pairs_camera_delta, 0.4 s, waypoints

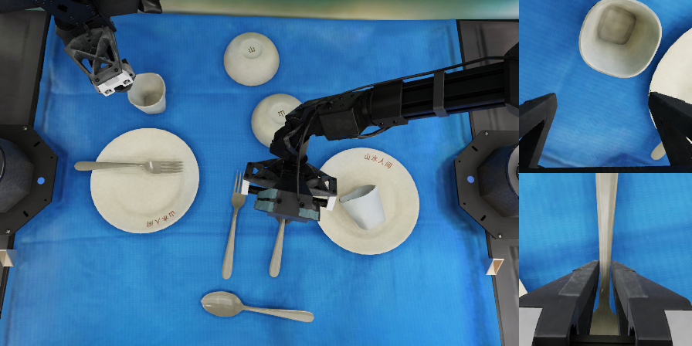R 44 80 636, -11 75 65, -98 -18 4, 7. L -240 -176 595, 6 19 98, 48 85 -20, 66. Camera 678, 2 -24 -97

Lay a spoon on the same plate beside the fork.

R: position x=-6 y=-6 z=-26 rotation rx=+0.0 ry=-1.3 rz=+0.3 grip=-7 | L: position x=+0 y=+0 z=+0 rotation rx=+0.0 ry=+0.0 rz=+0.1 grip=+1
